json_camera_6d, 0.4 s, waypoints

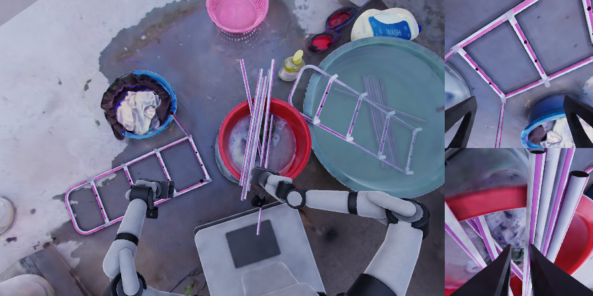R 132 94 1064, -27 -21 94, -92 -22 -32, 18. L -253 155 1099, 0 1 100, -100 -9 0, 89. Camera 1384, 0 -11 -99
{"right": {"position": [0.132, 0.094, 1.064], "rotation": [-0.275, 0.952, 0.137, -0.922, -0.221, -0.318], "gripper": 0.018}, "left": {"position": [-0.253, 0.155, 1.099], "rotation": [-0.091, 0.996, -0.009, -0.996, -0.091, 0.005], "gripper": 0.089}}

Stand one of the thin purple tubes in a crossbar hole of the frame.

{"right": {"position": [0.129, 0.091, 1.066], "rotation": [-0.280, 0.950, 0.136, -0.922, -0.226, -0.315], "gripper": 0.018}, "left": {"position": [-0.253, 0.155, 1.099], "rotation": [-0.092, 0.996, -0.008, -0.996, -0.092, 0.006], "gripper": 0.089}}
